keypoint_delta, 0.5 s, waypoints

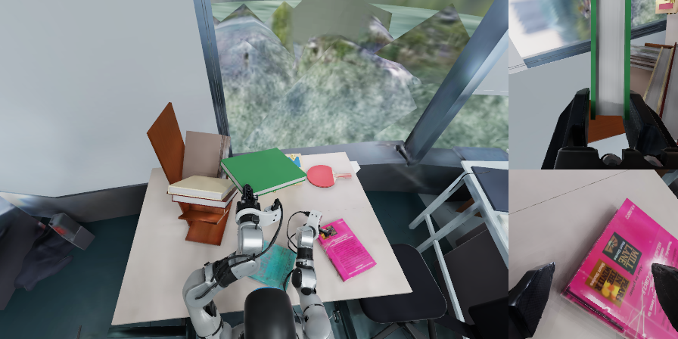R 276 983 479, 64 62 46, 75 -35 -56, 82. L -36 545 384, -9 18 98, -21 96 -20, 24. Camera 1044, -2 76 65, 100 3 0

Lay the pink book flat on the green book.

R523527487529503483509500448 L500500500505477505495523495
